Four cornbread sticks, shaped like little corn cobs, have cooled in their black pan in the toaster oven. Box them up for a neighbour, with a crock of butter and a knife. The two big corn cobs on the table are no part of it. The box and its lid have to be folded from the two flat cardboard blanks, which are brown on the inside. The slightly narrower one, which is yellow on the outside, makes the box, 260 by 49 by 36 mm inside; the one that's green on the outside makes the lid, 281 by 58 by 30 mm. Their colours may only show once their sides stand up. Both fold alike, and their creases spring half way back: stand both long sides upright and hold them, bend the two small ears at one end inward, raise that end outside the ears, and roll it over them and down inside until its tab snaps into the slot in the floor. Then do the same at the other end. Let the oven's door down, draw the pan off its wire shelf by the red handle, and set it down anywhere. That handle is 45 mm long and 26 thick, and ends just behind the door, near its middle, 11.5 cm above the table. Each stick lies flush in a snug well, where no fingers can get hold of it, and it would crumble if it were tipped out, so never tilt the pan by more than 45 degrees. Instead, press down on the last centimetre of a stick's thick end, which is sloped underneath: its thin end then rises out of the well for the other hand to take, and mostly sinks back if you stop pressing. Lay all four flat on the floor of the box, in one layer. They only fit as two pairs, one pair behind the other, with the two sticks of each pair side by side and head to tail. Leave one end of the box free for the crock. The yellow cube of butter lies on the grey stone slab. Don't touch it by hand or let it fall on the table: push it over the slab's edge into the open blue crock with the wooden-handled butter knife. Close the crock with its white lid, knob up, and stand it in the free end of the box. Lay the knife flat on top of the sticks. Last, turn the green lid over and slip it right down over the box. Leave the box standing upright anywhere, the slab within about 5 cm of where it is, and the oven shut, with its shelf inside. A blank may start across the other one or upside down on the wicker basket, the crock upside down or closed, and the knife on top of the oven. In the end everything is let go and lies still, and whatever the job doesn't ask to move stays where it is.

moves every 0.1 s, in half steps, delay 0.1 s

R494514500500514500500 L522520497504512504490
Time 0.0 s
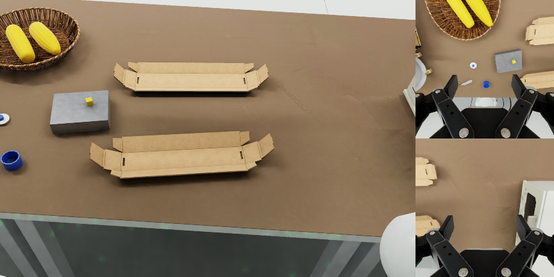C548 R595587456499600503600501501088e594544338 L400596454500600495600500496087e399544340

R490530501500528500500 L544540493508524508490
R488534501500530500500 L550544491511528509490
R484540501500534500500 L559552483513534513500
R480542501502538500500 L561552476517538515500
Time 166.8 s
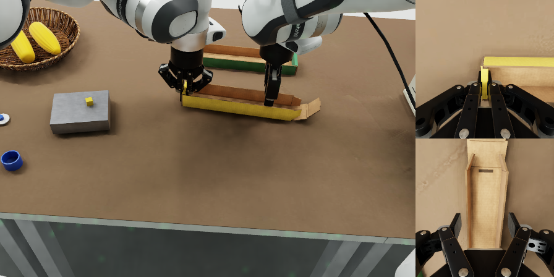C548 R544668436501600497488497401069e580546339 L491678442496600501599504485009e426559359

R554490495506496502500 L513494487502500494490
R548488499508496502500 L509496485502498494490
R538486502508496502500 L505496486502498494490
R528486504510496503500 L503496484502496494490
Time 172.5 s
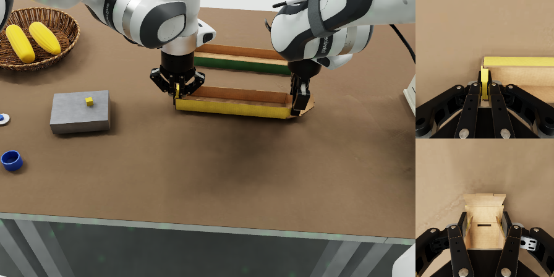C548 R559674434501600500491500400051e583544337 L487678439499600501600501492009e423556356

R498496496500502502463 L500506496
R498494496500502502478 L500506496
R498490496500500502490 L500506496
R498488496500500502505 L500506496
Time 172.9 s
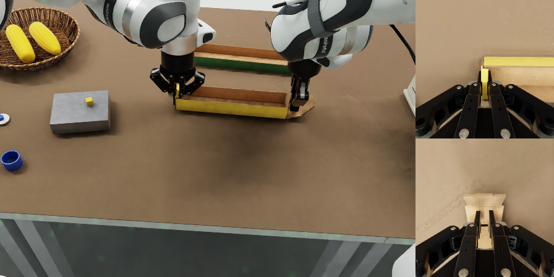C548 R559674434501600500490500400014e584544337 L487678439499600501600501492009e423556356

R498458494500500502508 L500506496
R498430494 L500506496
R500428492 L500506496
R501442490498456502500 L500506496
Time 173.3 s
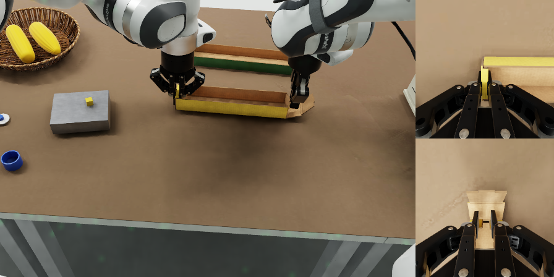C548 R559670435501600500490500400020e584544336 L487678439499600501600501492009e423556356

R503466488498410500500 L500506496
R505486486498374500500 L500506496
R505496488498356498500 L500506496
R507498488496350498500 L500506496
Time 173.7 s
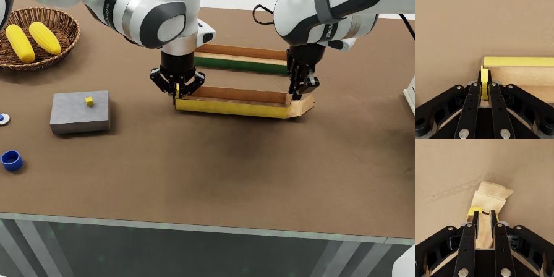C548 R558665435500600501531501405020e585543333 L487678439499600501600501492009e423556356

R509498489496346498500 L500506496
R511496489496344498500 L500506496
R512496491496344498500 L500506496
R529498490503388514494 L500506496
